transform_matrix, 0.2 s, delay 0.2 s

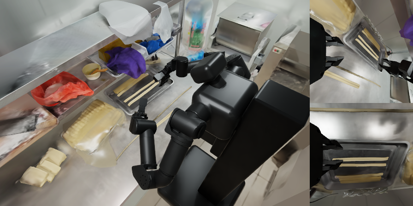R 500 -166 108, 38 15 -91, 92 -4 38, 35. L 384 148 128, 51 -51 -69, -80 -57 -18, 36. Camera -191 644 1171, 42 -47 -78, -75 -67 0
right matrix: -0.021 0.924 0.382 0.500 0.987 -0.041 0.153 -0.166 0.157 0.381 -0.911 0.108; gripper: 0.035
left matrix: 0.301 -0.803 0.514 0.384 -0.647 -0.568 -0.509 0.148 0.700 -0.180 -0.691 0.128; gripper: 0.036

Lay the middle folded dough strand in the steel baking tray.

right matrix: -0.017 0.934 0.356 0.473 0.987 -0.040 0.153 -0.223 0.158 0.354 -0.922 0.119
left matrix: 0.197 -0.930 0.312 0.360 -0.801 -0.336 -0.496 0.126 0.566 -0.152 -0.810 0.110; gripper: 0.035
